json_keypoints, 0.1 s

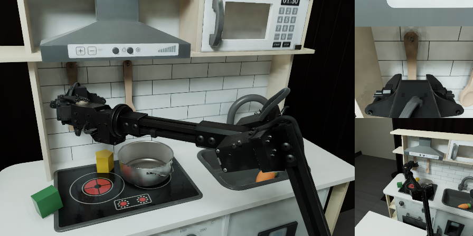R 480 240 158, 99 -6 -16, -6 -100 -1, 40. Camera -104 294 353, 83 -41 -38, -42 -90 4
{"arm": {"points": [361.8, 247.3, 177.2, 481.9, 270.3, 158.3, 478.3, 210.4, 158.0]}}

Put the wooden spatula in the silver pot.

{"arm": {"points": [369.6, 247.0, 177.7, 489.4, 270.2, 157.2, 485.9, 210.4, 156.8]}}
